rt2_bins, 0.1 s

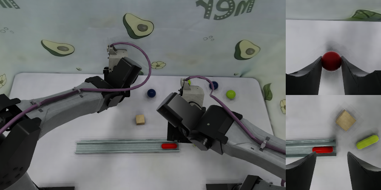R 186 -127 85, 38 -1 -92, -7 -100 -2, 54. L 369 77 36, 66 4 -75, 0 -100 -5, 33. Camera 42 2 729, 39 -2 -92, -2 -100 1

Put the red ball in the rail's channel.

0 141 109 126 130 126 124 96 109 121 131 128 139 127 255
